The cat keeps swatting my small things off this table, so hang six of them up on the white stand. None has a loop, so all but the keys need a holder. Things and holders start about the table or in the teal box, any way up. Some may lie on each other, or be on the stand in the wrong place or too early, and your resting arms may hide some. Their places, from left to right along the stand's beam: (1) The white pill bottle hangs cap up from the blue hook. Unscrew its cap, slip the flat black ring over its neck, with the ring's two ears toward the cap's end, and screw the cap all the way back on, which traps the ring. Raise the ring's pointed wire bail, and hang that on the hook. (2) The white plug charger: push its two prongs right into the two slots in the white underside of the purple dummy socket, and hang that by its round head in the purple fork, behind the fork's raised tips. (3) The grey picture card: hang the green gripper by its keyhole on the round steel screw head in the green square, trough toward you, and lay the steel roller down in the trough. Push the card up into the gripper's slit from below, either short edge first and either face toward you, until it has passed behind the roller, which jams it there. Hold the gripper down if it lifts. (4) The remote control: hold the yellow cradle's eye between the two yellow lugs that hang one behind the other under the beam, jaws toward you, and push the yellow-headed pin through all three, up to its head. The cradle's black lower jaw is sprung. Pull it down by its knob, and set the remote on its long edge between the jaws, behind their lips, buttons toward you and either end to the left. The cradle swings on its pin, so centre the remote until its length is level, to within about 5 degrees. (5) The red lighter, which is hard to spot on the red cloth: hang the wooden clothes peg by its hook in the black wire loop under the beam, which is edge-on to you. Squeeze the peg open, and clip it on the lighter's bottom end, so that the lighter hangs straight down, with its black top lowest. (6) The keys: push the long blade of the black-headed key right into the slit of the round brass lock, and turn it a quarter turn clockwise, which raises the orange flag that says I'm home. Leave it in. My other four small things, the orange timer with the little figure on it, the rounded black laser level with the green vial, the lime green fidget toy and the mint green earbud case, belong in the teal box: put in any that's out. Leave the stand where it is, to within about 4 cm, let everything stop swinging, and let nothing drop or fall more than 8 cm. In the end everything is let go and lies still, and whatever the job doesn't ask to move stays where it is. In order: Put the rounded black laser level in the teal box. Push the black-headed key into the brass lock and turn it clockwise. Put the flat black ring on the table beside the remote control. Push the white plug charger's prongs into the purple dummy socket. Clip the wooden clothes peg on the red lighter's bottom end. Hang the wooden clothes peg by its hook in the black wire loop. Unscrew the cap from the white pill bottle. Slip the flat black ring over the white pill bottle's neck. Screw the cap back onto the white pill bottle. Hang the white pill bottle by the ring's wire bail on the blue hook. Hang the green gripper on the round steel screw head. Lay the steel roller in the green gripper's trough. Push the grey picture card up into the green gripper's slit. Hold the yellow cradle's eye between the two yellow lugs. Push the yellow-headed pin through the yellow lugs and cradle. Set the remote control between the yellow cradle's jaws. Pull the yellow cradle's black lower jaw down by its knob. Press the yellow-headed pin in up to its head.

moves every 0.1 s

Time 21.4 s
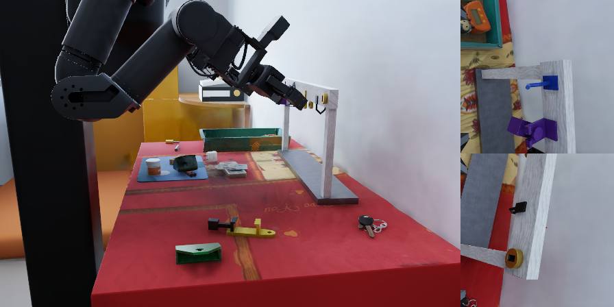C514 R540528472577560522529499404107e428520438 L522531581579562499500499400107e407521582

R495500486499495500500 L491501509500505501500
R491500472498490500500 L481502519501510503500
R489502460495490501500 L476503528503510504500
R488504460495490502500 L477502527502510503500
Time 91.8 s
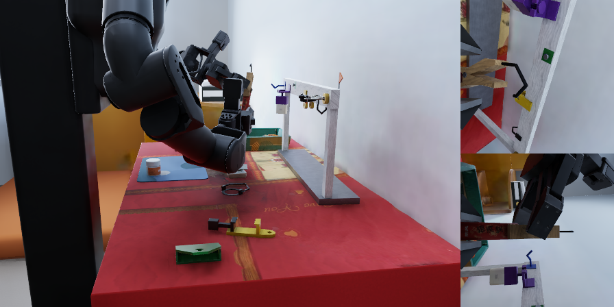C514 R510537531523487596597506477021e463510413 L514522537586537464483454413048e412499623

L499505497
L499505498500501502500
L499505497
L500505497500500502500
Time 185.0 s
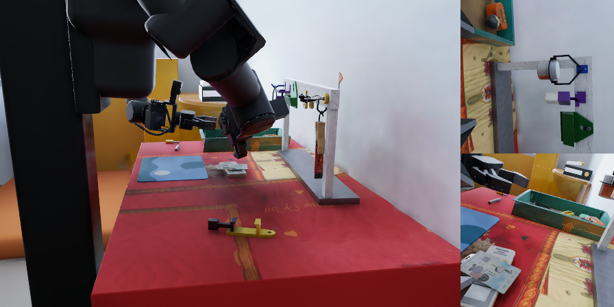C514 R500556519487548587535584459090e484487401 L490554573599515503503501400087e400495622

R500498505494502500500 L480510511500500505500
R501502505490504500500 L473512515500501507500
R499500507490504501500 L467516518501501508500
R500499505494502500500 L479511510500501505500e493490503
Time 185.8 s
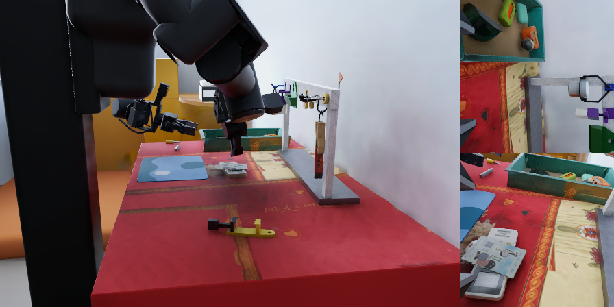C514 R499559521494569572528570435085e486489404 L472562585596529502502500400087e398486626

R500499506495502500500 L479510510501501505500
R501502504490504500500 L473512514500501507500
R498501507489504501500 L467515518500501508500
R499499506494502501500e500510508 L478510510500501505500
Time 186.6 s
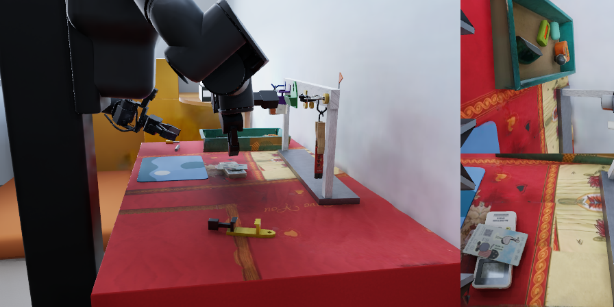C514 R499563524498586551519551416085e488496412 L454570596591542500500500400087e397481628

R499500506495503500500 L479509510500501505500
R500502503491504500500 L477510513500501506500
R497501506493502501500 L475511513501501506500
R498501505494502501500 L479508510500501505500
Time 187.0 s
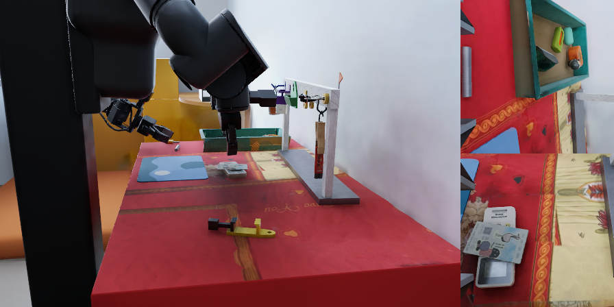C514 R499564524500591542515541410085e490500417 L446573601588548500499500400087e397480629

R501501503496502501500 L484507507500501504500
R499502506491504501500 L490504503
R500505505484506501500 L495501501
R496503511485505502495 L497501500
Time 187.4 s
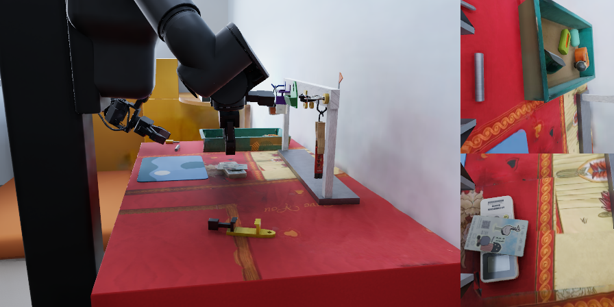C514 R498566525501597525508525403085e492504426 L444574603587550499499500400087e396480629

R499504508487505501495 L497501500
R499503507490504501500 L497501500
R500503505490504501500 L498501499
R500503505490504501500e517496525 L498501499
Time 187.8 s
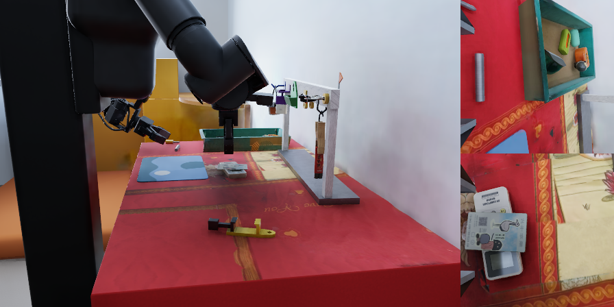C514 R498568527500600508501508400081e494507436 L443574603587550499499501400087e396480629

R499503506490503501500e526487527 L498501499
R503501504492502499500 L498500499
R503500502497500499500 L498500499
L498501500
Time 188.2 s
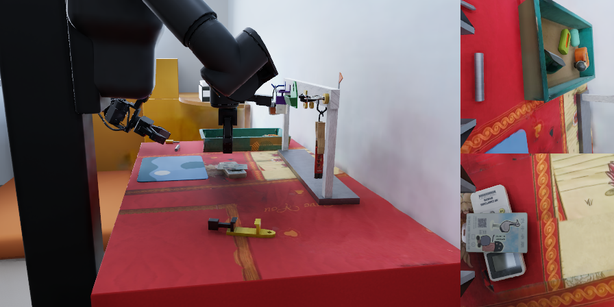C514 R498568529499600500498500400081e500504443 L444574602587550499499500400087e396480629

L497501500
L497501500
L497501499
L498501499
L498501500
L497501500
L497501499
L498501499
L498501499
L498501500
L498501500
L498500499
L498500499
L498501499
L497501500
L497501500
L497501500
L497501499
L498501499
L498501500
L498501500
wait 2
R500510500 L507505499
R500518500 L515509499
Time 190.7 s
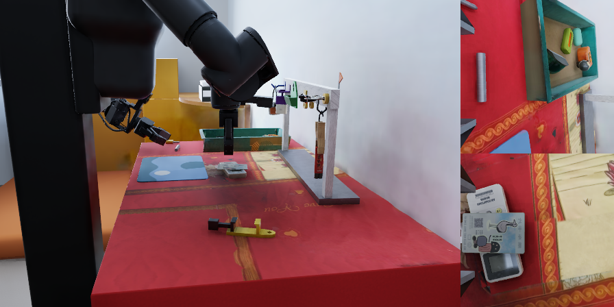C514 R498571529500600500499500400081e501504443 L445576603586551499498501400087e397480629

R498517499 L516507499
R497514500e509493506 L513505499
R498512501e512490507 L511505499
R503509499 L510505499
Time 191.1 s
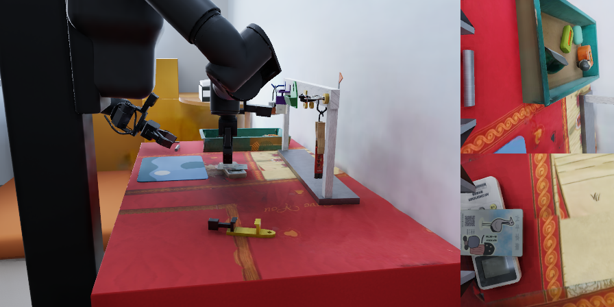C514 R498576528499600500499500400081e502502445 L450578603586550499498500400087e398482628

R501508499 L508504498
R499506500 L506503499
R499506501e508493506 L506503499
R498507501e510491507 L506503499
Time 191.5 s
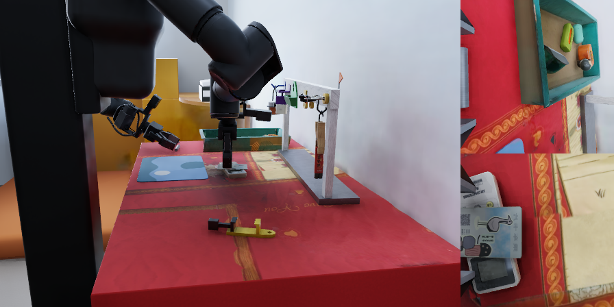C514 R497579528499600500498500400081e504501446 L452580603586550499498500400087e398483628

R502505500 L506503499
R501505500 L506503499
R500503500500500500494 L503501499500500500494
R499501500500500500494e503497503 L501500499500500500494
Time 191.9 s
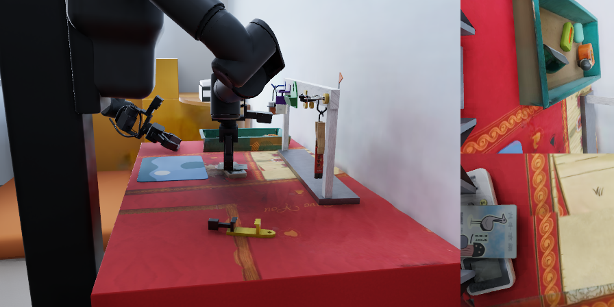C514 R498581528499600500498500400078e505500447 L454581602586550499499500400084e398484628

R498500501500500500488e503497503 L500500499500500500488
R500499501500500499488 L500500499500500500488
R499499501500500500488 L500500499500500500488
R499499501500500500488 L500500500500500500488
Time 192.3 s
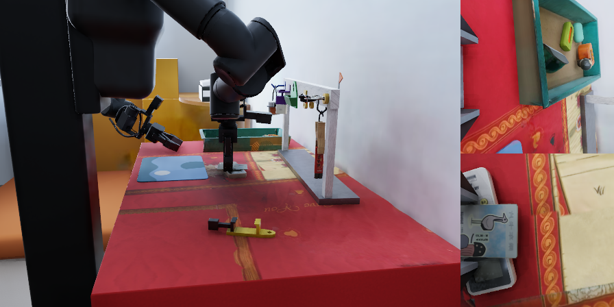C514 R498581528500600500498500400063e506500447 L454581602586550499498500400069e398484628

R500499501500500500488 L500500500500500500488
R500500501500500500488 L500500500500500500488
R499501500500500500488 L500500500500500500494
R499501500500500500488 L500500500500500500494
